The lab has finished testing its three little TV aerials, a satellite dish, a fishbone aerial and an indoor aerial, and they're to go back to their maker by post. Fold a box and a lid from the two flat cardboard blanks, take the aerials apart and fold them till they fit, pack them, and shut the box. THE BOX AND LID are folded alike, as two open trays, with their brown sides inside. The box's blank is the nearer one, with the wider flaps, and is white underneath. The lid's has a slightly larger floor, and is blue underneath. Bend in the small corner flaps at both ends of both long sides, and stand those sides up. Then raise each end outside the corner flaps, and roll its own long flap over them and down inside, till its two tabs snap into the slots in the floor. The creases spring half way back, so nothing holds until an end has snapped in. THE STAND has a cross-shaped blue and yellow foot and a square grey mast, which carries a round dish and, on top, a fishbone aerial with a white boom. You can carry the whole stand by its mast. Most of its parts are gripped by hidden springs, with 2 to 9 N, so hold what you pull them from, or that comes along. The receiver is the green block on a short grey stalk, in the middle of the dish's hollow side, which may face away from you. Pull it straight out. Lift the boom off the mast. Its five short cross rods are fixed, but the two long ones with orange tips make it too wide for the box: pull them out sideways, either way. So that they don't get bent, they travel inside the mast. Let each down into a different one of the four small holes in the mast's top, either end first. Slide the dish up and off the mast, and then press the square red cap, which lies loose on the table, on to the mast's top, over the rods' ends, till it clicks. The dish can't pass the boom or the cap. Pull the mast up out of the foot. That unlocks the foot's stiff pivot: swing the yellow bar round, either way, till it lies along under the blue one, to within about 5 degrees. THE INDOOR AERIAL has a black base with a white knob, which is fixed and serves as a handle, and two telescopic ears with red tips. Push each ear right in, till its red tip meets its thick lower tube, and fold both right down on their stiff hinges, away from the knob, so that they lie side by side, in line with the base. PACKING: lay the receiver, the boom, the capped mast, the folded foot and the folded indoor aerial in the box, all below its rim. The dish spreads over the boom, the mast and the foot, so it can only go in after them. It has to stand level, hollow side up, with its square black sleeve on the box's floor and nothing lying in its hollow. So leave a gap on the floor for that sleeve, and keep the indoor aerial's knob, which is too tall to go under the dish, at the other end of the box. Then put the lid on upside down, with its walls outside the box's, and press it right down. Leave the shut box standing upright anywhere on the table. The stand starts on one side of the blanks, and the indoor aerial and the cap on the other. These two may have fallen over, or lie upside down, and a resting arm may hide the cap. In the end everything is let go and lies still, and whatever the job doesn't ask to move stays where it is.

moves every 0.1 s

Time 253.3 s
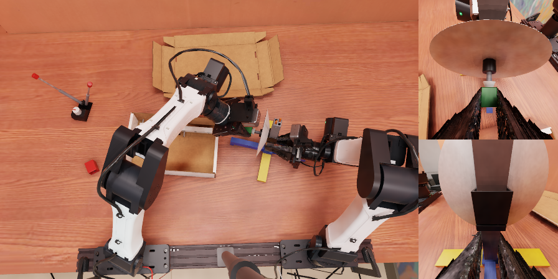C571 R540706319404514523524505597020 L527695324571567478475495403019

R502507504504500496490 L499505511
R501507504504500497490 L499505511
R501507504504500497490 L499505511
R502507503503500497490 L499505511
R501507503503500497490 L498504511
